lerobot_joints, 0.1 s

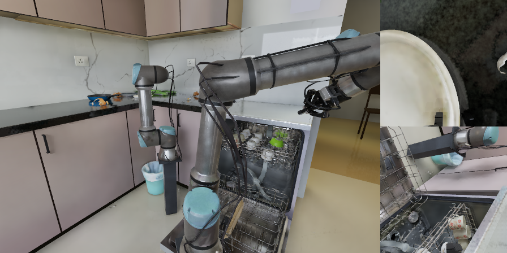R joints 69 -84 72 -46 -48 -43, 487 -237 941, -14 76 -63, -11 62 77, 0. L joints 184 -87 90 -118 -94 278, -158 995 862, 4 42 -91, -8 -90 -43, 21. Camera -158 -838 1115, 24 92 -30, 97 -26 0
{"right_j1.pos": 69.4, "right_j2.pos": -84.2, "right_j3.pos": 72.0, "right_j4.pos": -45.8, "right_j5.pos": -48.5, "right_j6.pos": -43.1, "right_grip.pos": 0, "left_j1.pos": 184.3, "left_j2.pos": -86.7, "left_j3.pos": 89.6, "left_j4.pos": -117.9, "left_j5.pos": -94.1, "left_j6.pos": 278.5, "left_grip.pos": 25}

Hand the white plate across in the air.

{"right_j1.pos": 69.4, "right_j2.pos": -84.2, "right_j3.pos": 72.0, "right_j4.pos": -45.8, "right_j5.pos": -48.5, "right_j6.pos": -43.1, "right_grip.pos": 0, "left_j1.pos": 184.3, "left_j2.pos": -86.7, "left_j3.pos": 89.6, "left_j4.pos": -117.9, "left_j5.pos": -94.1, "left_j6.pos": 278.5, "left_grip.pos": 0}
